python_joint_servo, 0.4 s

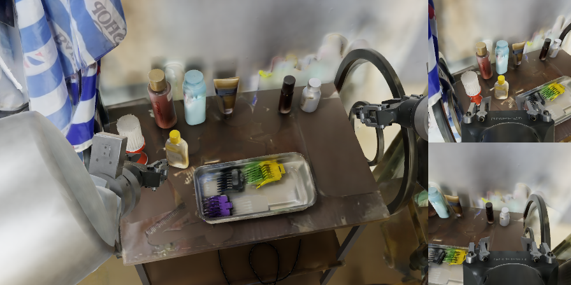R joints -96 -44 63 130 149 -9 40, 495 -167 261, 68 12 -72, 18 -98 0, 58. L joints 81 78 -7 -136 -144 -20 15, 445 250 229, 68 -24 -69, -34 -94 0, 48. Camera -10 184 957, 55 -6 -84, -11 -99 0
right.servo_j([-1.680, -0.776, 1.099, 2.266, 2.593, -0.155, 0.700])
right.gripper.move(0.058)
left.servo_j([1.418, 1.364, -0.120, -2.366, -2.519, -0.353, 0.264])
left.gripper.move(0.048)

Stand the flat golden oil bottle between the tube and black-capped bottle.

right.servo_j([-1.678, -0.776, 1.097, 2.266, 2.594, -0.155, 0.698])
right.gripper.move(0.059)
left.servo_j([1.510, 1.241, -0.169, -2.332, -2.401, -0.405, 0.161])
